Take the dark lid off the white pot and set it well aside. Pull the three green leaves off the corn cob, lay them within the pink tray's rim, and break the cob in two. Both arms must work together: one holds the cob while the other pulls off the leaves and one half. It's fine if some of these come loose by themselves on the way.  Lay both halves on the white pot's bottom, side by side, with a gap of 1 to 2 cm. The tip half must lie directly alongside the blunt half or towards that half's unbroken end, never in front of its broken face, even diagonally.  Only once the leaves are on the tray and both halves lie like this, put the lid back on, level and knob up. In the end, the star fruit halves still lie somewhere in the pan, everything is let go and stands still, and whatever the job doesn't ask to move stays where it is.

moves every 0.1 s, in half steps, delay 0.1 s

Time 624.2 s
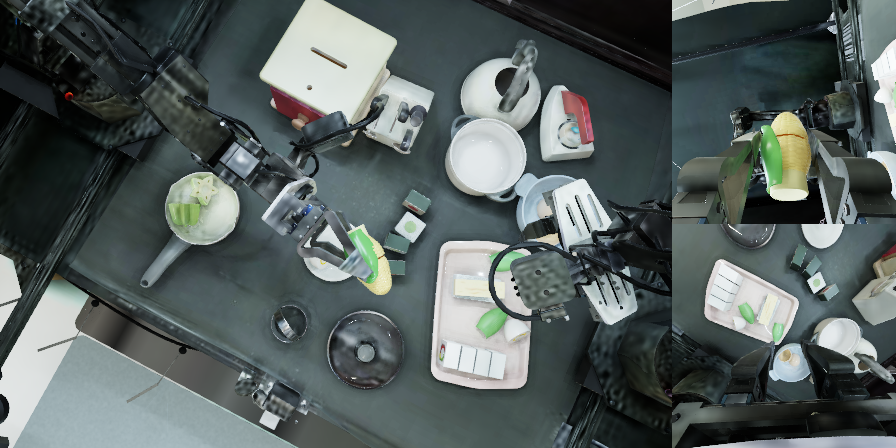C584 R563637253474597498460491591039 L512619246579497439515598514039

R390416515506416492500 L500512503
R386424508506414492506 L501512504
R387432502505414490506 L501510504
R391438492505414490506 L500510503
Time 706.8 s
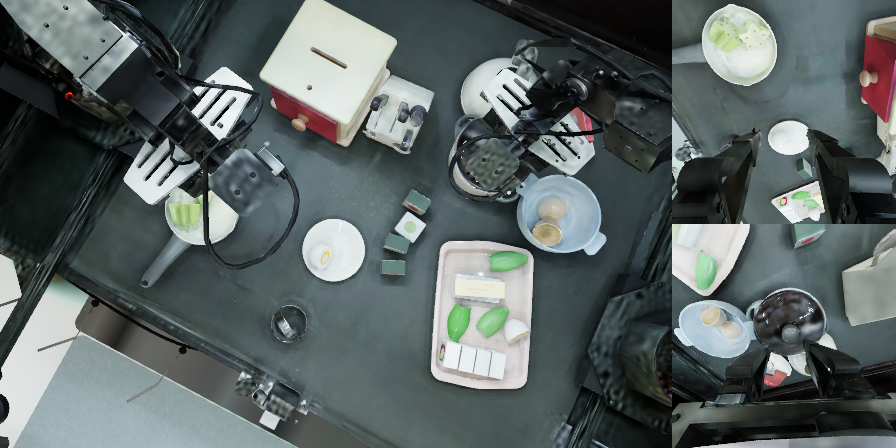C584 R565649294499600498433501574048 L469631278513598488564501577039

R501390507
R501428507
R501460507
R501480507
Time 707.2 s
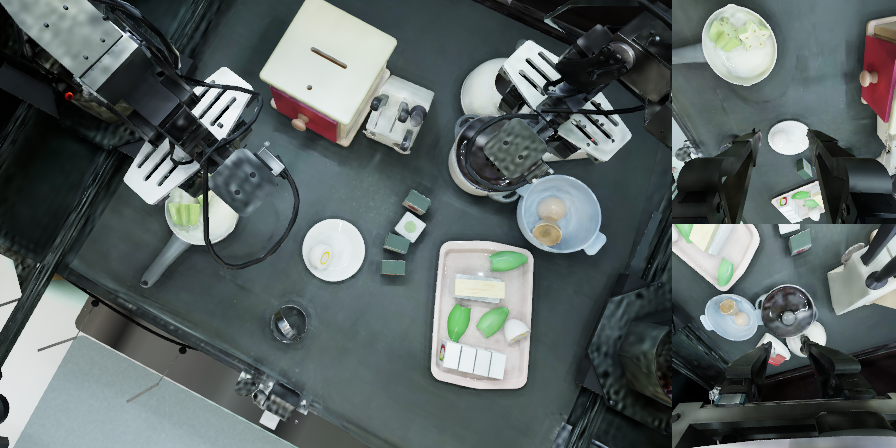C584 R565638293499600498433501574048 L469631278513598488564501577039

R501484507
R500484508
R500484508
R500484508
R500484508
R501486507
R501486507
R500484508
R500484508
R501486507
R500486508
R501486507
R501486507
R501486507
R501486507
R502486509
R501488507
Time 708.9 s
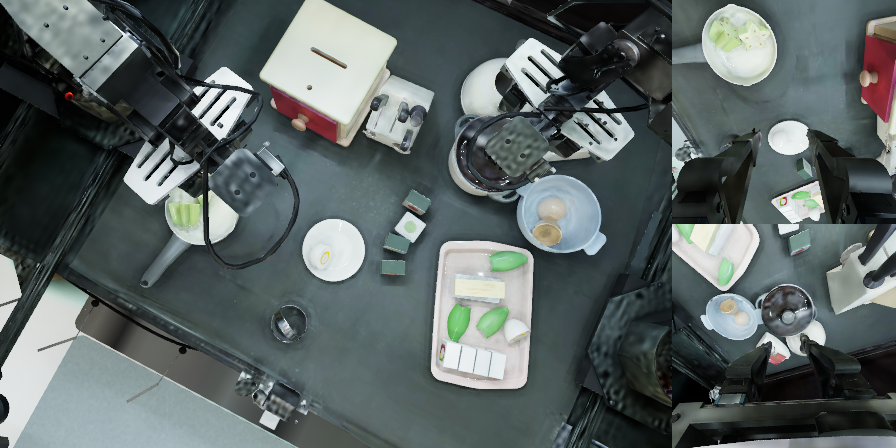C584 R565637294499600499433500574048 L469631278513598488564501577039

R500488506
R498488507
R498490504
R498490504
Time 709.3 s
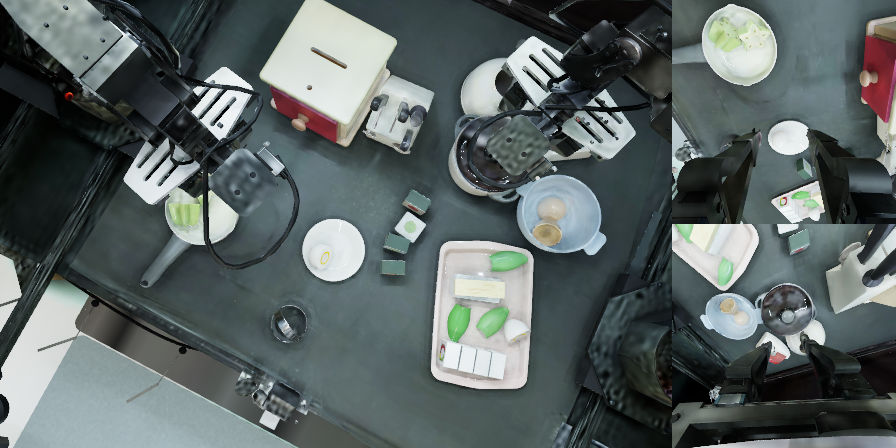C584 R565637294498600499433500575048 L469631278513598488564501577039

R500490506
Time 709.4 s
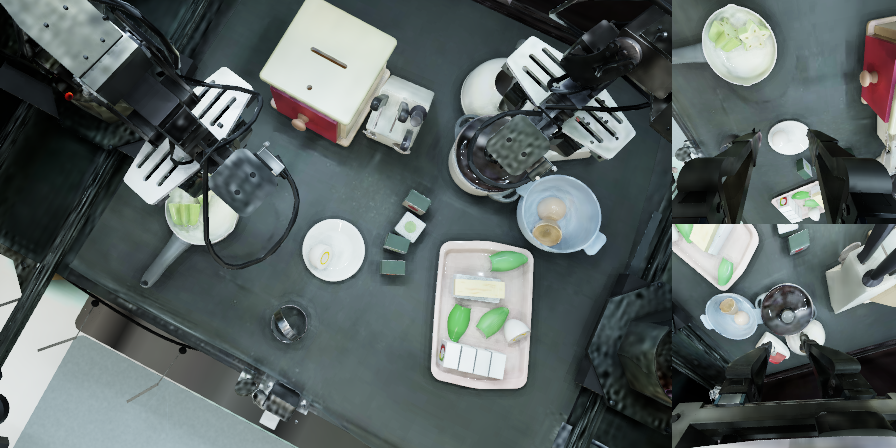C584 R565637294498600499433500575048 L469631278513598488564501577039

done
